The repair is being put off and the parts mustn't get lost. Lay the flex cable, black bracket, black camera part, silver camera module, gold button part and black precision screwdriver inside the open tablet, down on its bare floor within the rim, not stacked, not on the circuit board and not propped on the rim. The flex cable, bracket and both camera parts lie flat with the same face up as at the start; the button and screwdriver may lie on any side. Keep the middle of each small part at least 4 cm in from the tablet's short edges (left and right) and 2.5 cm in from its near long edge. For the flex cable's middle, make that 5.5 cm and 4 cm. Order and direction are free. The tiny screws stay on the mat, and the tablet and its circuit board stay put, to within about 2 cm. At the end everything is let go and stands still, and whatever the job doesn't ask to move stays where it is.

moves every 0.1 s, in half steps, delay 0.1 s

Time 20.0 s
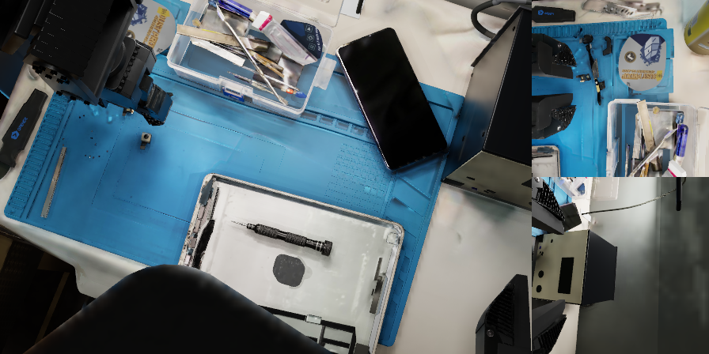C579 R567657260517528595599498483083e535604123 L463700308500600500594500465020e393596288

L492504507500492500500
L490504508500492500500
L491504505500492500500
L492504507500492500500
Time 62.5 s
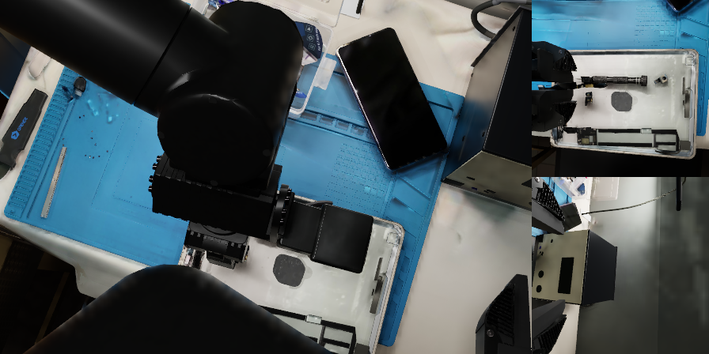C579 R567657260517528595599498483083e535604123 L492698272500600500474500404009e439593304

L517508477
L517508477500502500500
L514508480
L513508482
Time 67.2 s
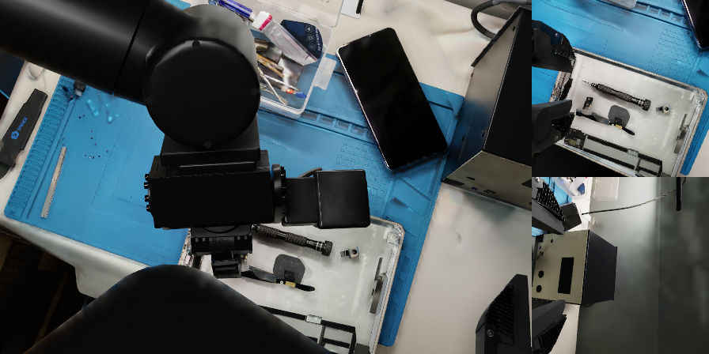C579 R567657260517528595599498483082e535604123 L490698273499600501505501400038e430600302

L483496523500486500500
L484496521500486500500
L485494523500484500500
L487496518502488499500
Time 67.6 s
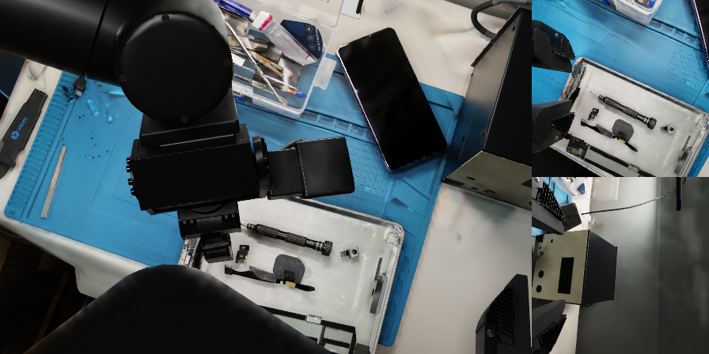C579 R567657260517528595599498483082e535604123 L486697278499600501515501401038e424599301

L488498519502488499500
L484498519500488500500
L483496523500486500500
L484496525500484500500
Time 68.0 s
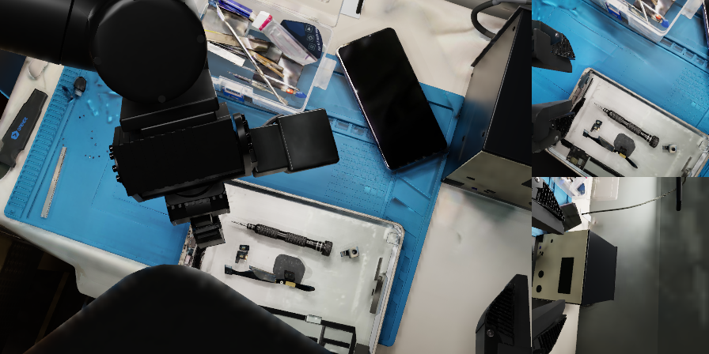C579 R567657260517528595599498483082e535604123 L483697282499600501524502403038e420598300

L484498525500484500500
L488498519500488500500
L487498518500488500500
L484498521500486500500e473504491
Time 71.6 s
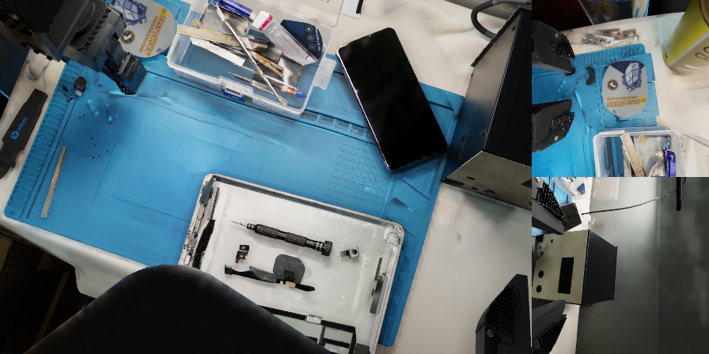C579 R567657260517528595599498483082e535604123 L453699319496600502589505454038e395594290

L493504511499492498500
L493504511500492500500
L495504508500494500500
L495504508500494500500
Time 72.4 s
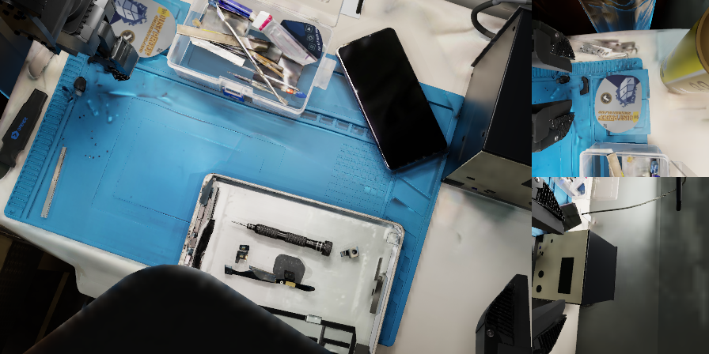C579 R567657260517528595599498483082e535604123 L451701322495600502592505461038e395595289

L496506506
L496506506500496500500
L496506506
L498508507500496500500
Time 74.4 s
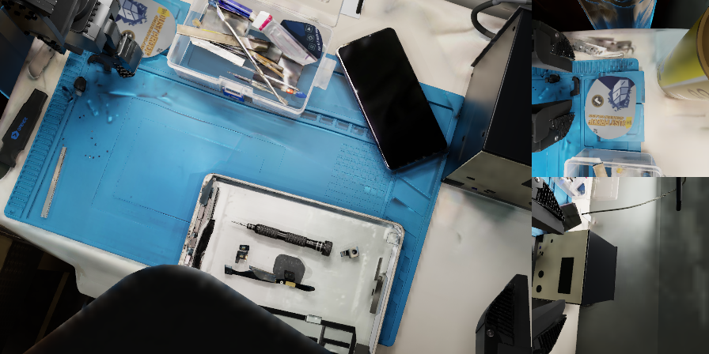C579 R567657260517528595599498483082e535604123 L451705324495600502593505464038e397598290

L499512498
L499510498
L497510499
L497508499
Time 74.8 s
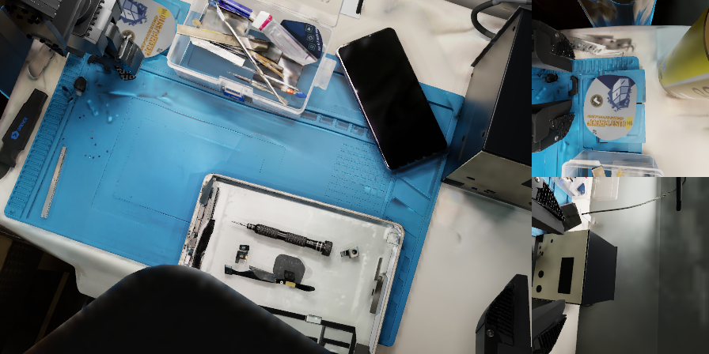C579 R567657260517528595599498483082e535604123 L451707324495600502593505464038e397598290

L499510498
L499510498
L499508498
L500504500500500500495
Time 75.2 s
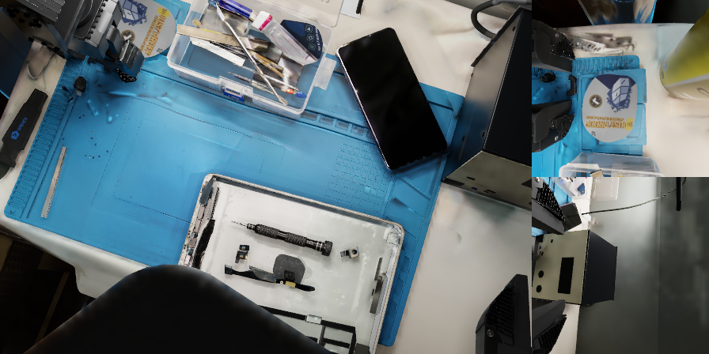C579 R567657260517528595599498483082e535604123 L451708324495600502593505464038e397599290

L500502500500500500495
L499502498500500500494
L499502498500500500494
L499502498500500500494
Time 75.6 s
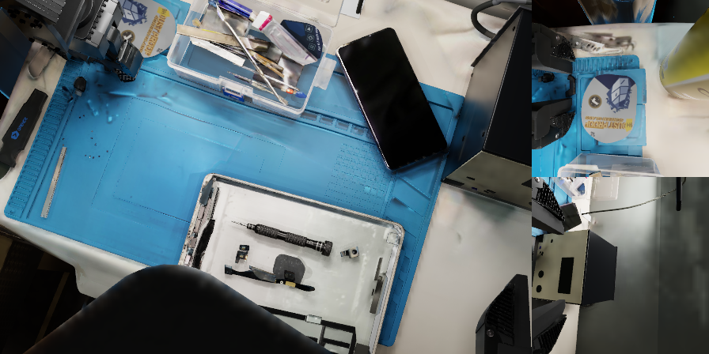C579 R567657260517528595599498483082e535604123 L451709324495600502593505464033e398599290

L499500498500500500494
L499500498500500500494
L499500498500500500494
L499500498500500500495
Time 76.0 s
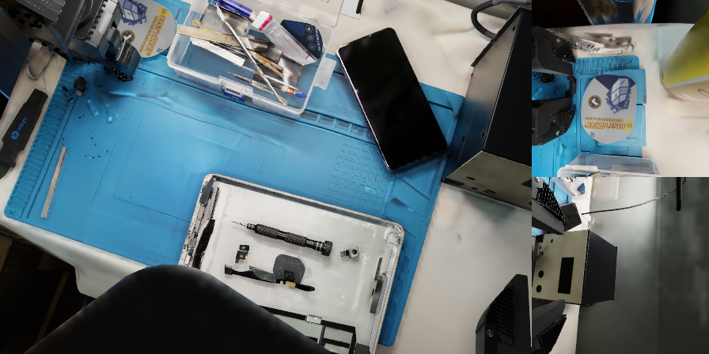C579 R567657260517528595599498483082e535604123 L451709324495600502593505464029e398599290

L499500498500500500495
L501500497500500500507
hold
hold
hold
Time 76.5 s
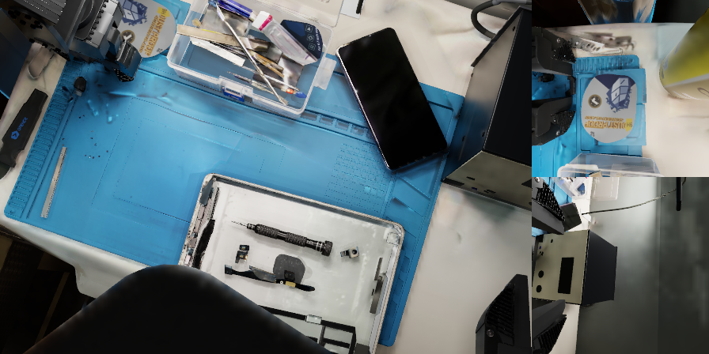C579 R567657260517528595599498483082e535604123 L451709324496600502593505464029e397599290

L502486493
L505472485
L526460471
L543456456499498496500
L540470459
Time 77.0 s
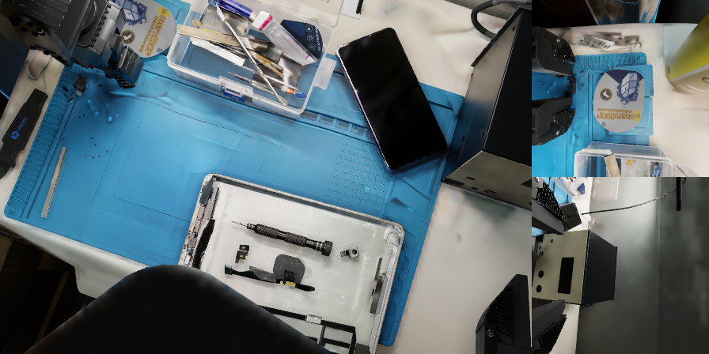C579 R567657260517528595599498483082e535604123 L454703319495600502593505465029e395598289

L525484476
L521490482
L522492479
L522492479
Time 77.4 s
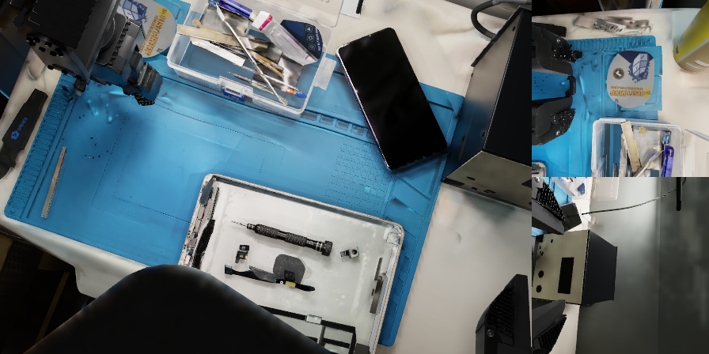C579 R567657260517528595599498483082e535604123 L459700314496600501594504465029e395598288

L524492478
L525492480
L520494484e500512496
L520494484e500514496
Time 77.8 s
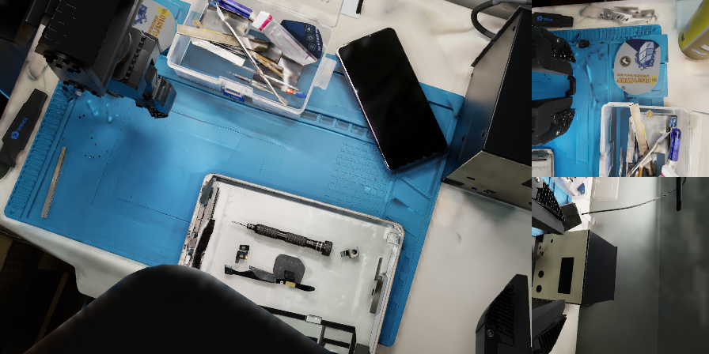C579 R567657260517528595599498483082e535604123 L463699310496600501594504465029e395598288

L522496479
L526494478
L524494478499500498500
L525496480
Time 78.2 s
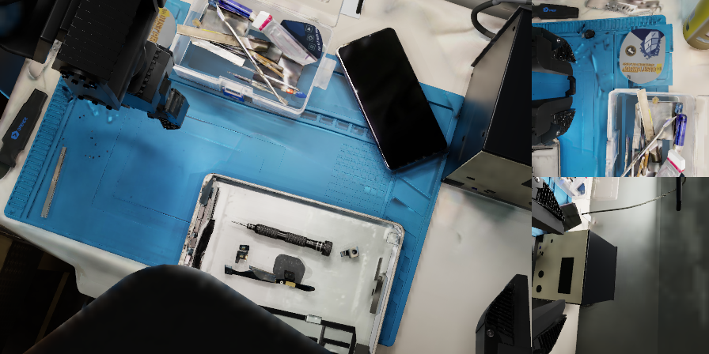C579 R567657260517528595599498483082e535604123 L467698306496600501594504465029e396601288

L524496478
L526494478
L519496482
L519498482
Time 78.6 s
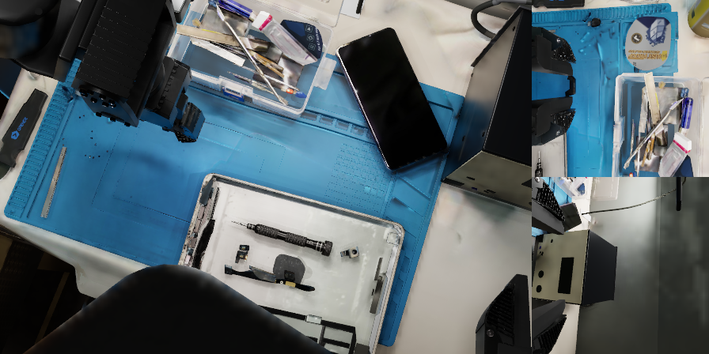C579 R567657260517528595599498483082e535604123 L471697302497600501594504465029e397602289

L521498482499498498500
L526498478
L524498478
L526496478
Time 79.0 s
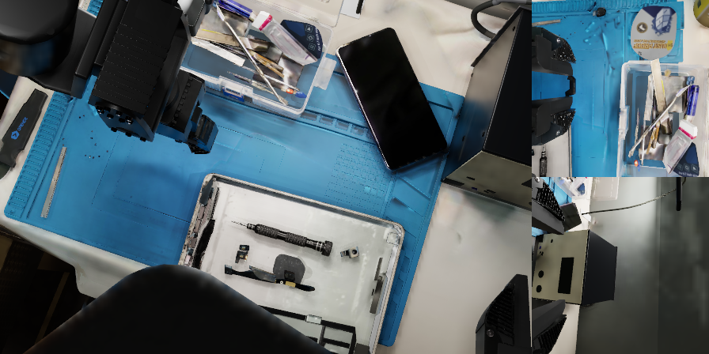C579 R567657260517528595599498483082e535604123 L475697298497600501594503466029e399603289

L524496478
L523498476
L519500482e512494508
L519500482e512492510
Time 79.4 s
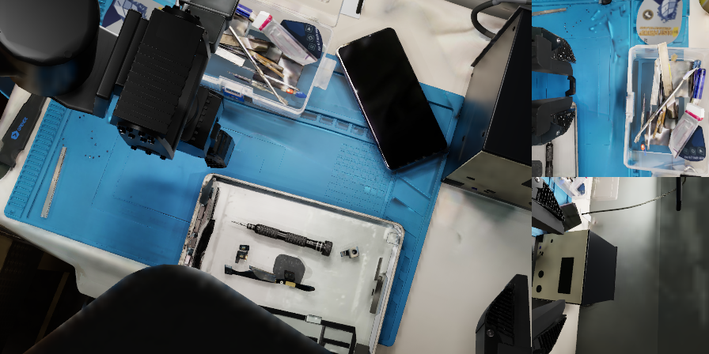C579 R567657260517528595599498483082e535604123 L479696294497600501594503466029e401605290

L520498484
L522498479
L524498478
L523500476499500498500
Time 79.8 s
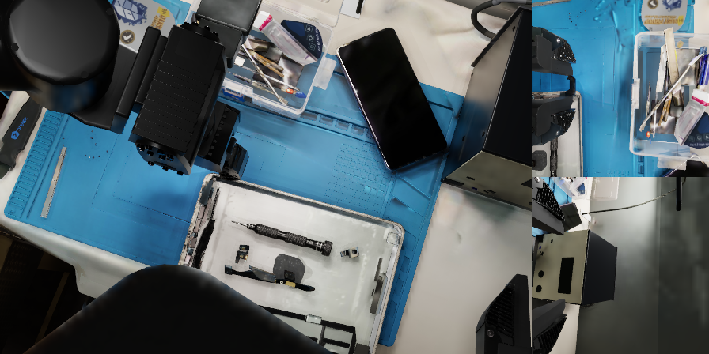C579 R567657260517528595599498483082e535604123 L483696291497600501594503466029e404605292

L523500476
L521500477e519498512
L519500482e518492513
L518500485
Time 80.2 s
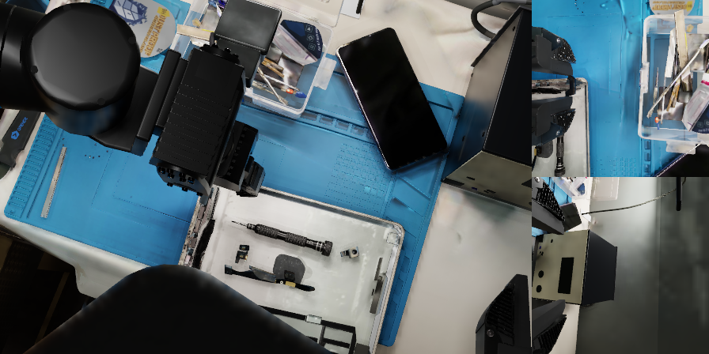C579 R567657260517528595599498483082e535604123 L487696286498600501594502467029e407606293

L522500483
L524500478
L524502478
L522502479e524496512
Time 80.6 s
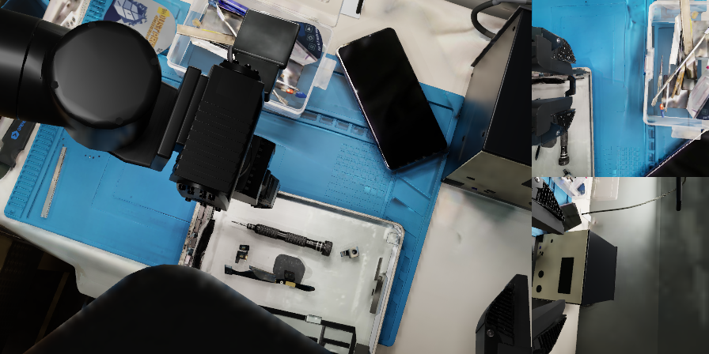C579 R567657260517528595599498483082e535604123 L491696283498600501594502467029e411607294

L522502479499500498500e525492514
L522500479
L517500483
L517502483
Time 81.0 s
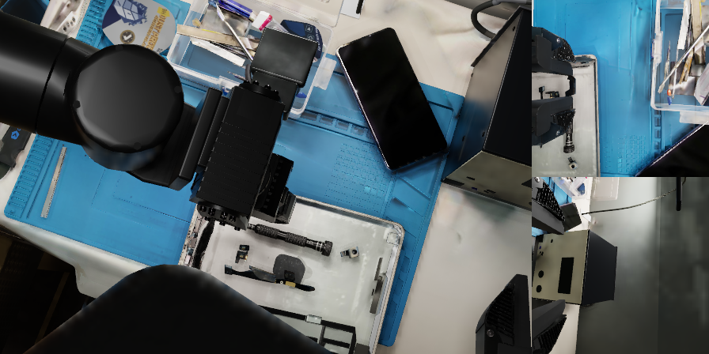C579 R567657260517528595599498483082e535604123 L495697279499600501594501467029e416607296

L521504482
L524506478e530494512
L523506481e533490513
L522502483
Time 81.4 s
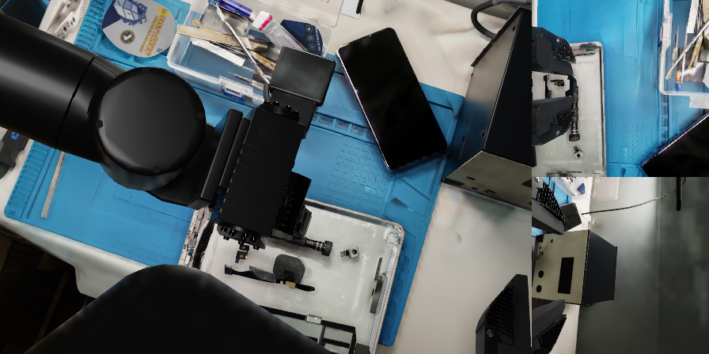C579 R567657260517528595599498483082e535604123 L499698275499600500594501467029e420608297

L523502481499500498500
L519504482
L518506485e529494508
L520508484e536490510
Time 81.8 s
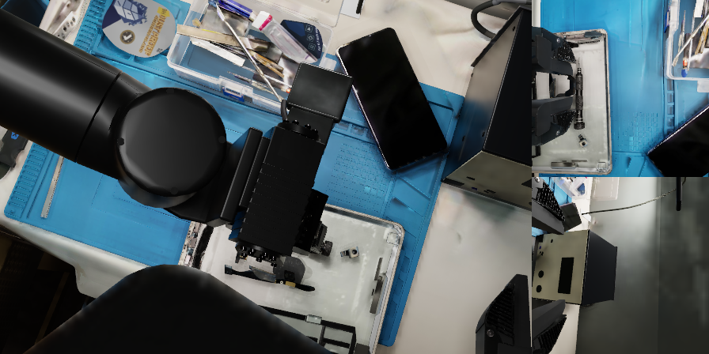C579 R567657260517528595599498483082e535604123 L503698271500600500595500467029e425609298

L520506486
L522508483
L522508483
L514506486
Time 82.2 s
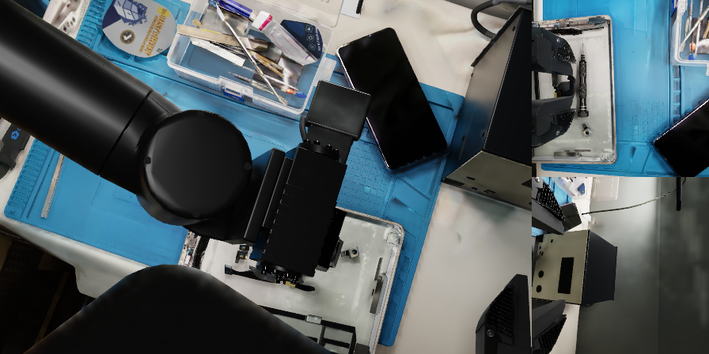C579 R567657260517528595599498483082e535604123 L507700268500600500594500467029e431609299

L513506489e526488507
L514508491e529486508
L513508495
L511508494502498499500
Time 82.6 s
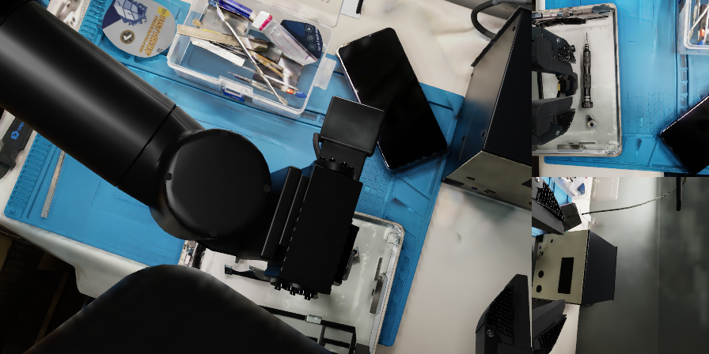C579 R567657260517528595599498483082e535604123 L510701265500600500594500467029e436608299

L512508491
L511506489e520492503
L511506494e521486505
L508506499
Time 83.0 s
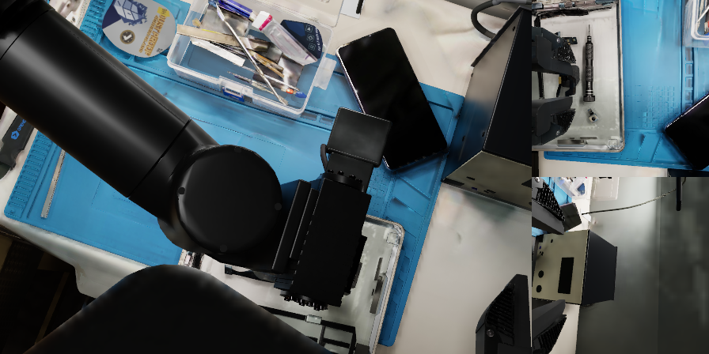C579 R567657260517528595599498483082e535604123 L512702263500600500595500468029e440609299

L506508500
L506508498
L505508496
L507508497
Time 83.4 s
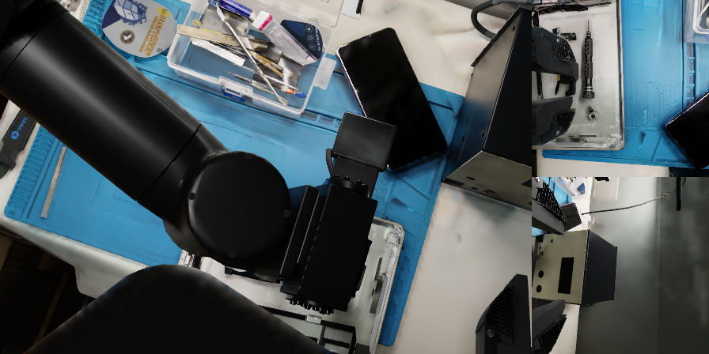C579 R567657260517528595599498483082e535604123 L513704262500600500595500468029e442609299

L507508497e511494502
L507508497e511494502
L504504500
L503506503
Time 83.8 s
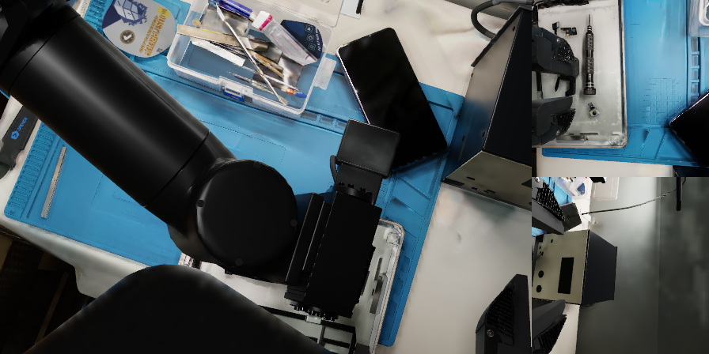C579 R567657260517528595599498483082e535604123 L514705261500600500595500468029e444609299

L503508501
L504510499
L504508499
L503504501499500498514
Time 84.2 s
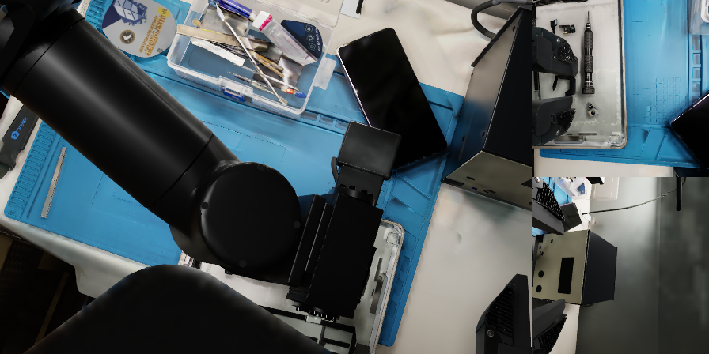C579 R567657260517528595599498483082e535604123 L514706261500600500595500468029e445609299

L501502502499500498509
L499502503500500500506
hold
hold
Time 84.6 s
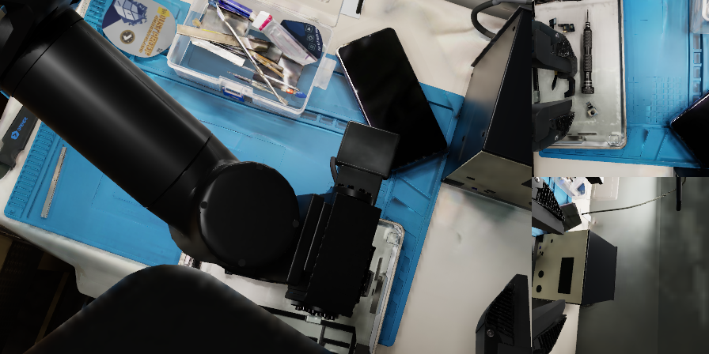C579 R567657260517528595599498483082e535604123 L514707261501600500595499468038e444609299

hold
L495484508
L486468514
L482470520500498500495
L481482518500498500495
L479488518501498502494
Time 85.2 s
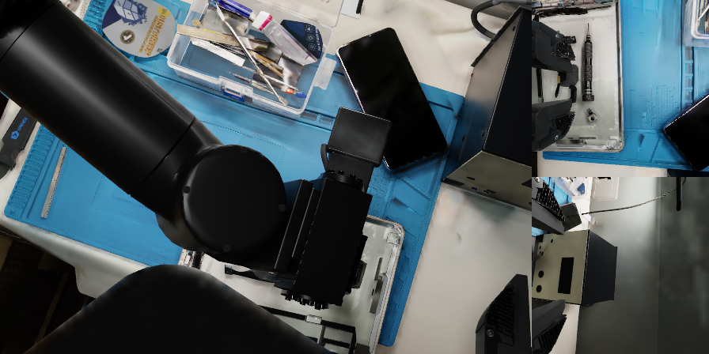C579 R567657260517528595599498483082e535604123 L512703264500600500595500468036e440606300

L479486518501498502494
L479486518500498500494
L479486518500498500494
L481488518500498500494e484474508
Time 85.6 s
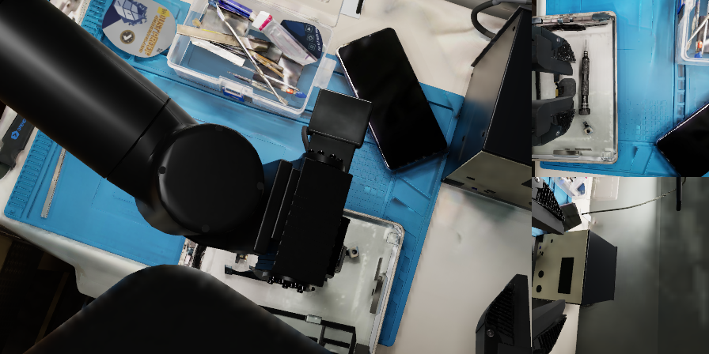C579 R567657260517528595599498483082e535604123 L507700267499600500595501470029e436604301

L481490518500498500494e486474507
L477492519
L475494520
L477494517501498502500
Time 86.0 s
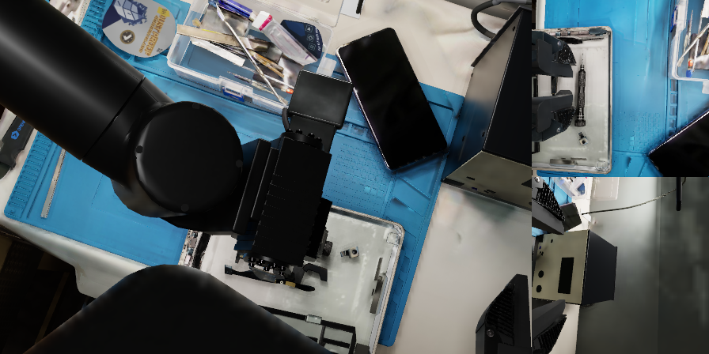C579 R567657260517528595599498483082e535604123 L503699271499600500596501471024e431600302

L477494519
L477494517
L477494519
L479494518501498502500
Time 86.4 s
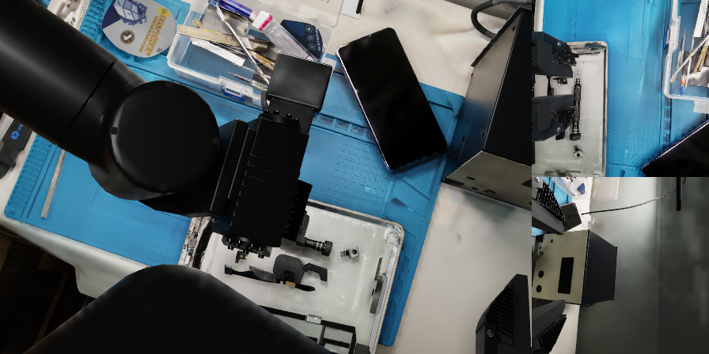C579 R567657260517528595599498483082e535604123 L498698274498600500596502472023e427597302

L479494518
L477496517
L477496517
L477496519500498500500
